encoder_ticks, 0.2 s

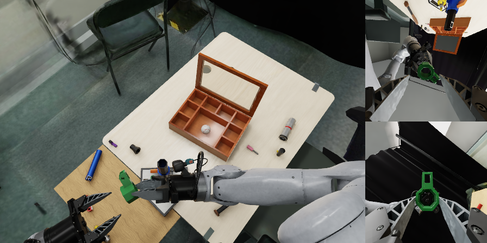R joints -89 -37 34 -105 89 -9 42, 278 12 259, 38 91 20, 58 -6 -81, 44. L joints 86 -30 -47 -94 118 25 66, 276 80 256, 4 -99 9, 99 2 -16, 64. Camera 91 -19 902, 41 -23 -88, -48 -88 0
1035,1631,2431,849,3059,1941,2526,44,3026,1711,1518,983,3385,2335,2796,64

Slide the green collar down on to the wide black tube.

1035,1631,2431,849,3059,1941,2526,0,3014,1684,1526,979,3405,2319,2775,54
